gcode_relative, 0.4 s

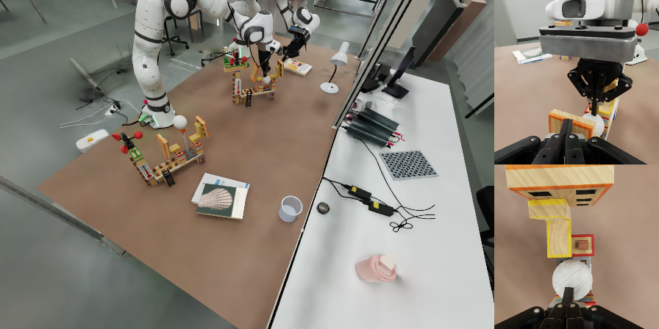R 434 9 182, 11 12 -99, 76 -65 0, 0. L 510 109 265, -24 -87 -42, -96 28 -5, 0. Camera 865 -1173 860, -23 55 -80, 89 46 6

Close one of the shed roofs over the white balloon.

T1 G91 G1 X0.0 Y0.0 Z0.0 A0.0 B0.0 C0.0 S0.0
T2 G91 G1 X0.3 Y0.1 Z-1.3 A-0.1 B0.3 C0.0 S0.3
